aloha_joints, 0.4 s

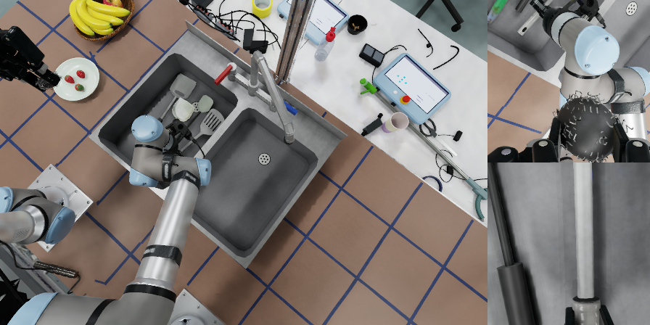R joints 124 -56 89 -123 -90 41, 476 110 38, -1 -1 -100, -11 -99 1, 20. L joints -72 -84 -69 -127 60 -19, 428 234 534, 3 -52 -85, 63 -65 42, 38. Camera 492 -229 976, 13 12 -98, 64 -77 -1
[-1.249, -1.468, -1.198, -2.223, 1.048, -0.327, 0.43, 2.162, -0.970, 1.553, -2.153, -1.568, 0.710, 0.22]

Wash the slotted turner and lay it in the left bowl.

[-1.249, -1.468, -1.198, -2.223, 1.048, -0.327, 0.00, 2.160, -0.961, 1.559, -2.168, -1.568, 0.709, 0.00]
